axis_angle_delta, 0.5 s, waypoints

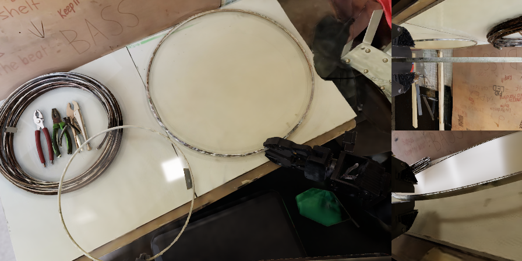R 265 -199 39, 65 60 -46, -56 -2 -83, 13. L 119 212 112, 84 -54 0, 0 0 100, 7. Camera 212 40 764, 23 -8 -97, -35 -94 -1

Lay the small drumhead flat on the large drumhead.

right position: 0.0 0.3 -0.5; rotation: -0.20 0.97 0.16 1.1; gripper: 0.0
left position: 0.0 -0.1 0.0; rotation: -0.28 0.92 0.26 0.9; gripper: 0.0
